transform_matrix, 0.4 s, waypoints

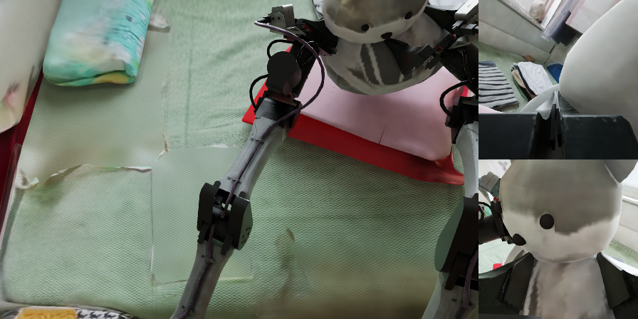R 592 -226 392, 67 69 28, 64 -73 24, 87. L 667 -100 356, 81 -43 40, -58 -58 57, 0. Camera 0 -3 960, 47 13 -87, 6 -99 -12
right matrix: -0.369 0.643 0.671 0.592 -0.016 -0.727 0.687 -0.226 0.929 0.243 0.279 0.392; gripper: 0.087
left matrix: 0.011 -0.584 0.812 0.667 0.696 -0.578 -0.425 -0.100 0.718 0.570 0.400 0.356; gripper: 0.000

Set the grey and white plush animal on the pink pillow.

right matrix: -0.324 0.670 0.668 0.581 -0.048 -0.717 0.696 -0.209 0.945 0.193 0.265 0.405
left matrix: 0.067 -0.569 0.819 0.664 0.703 -0.556 -0.443 -0.095 0.708 0.606 0.363 0.366
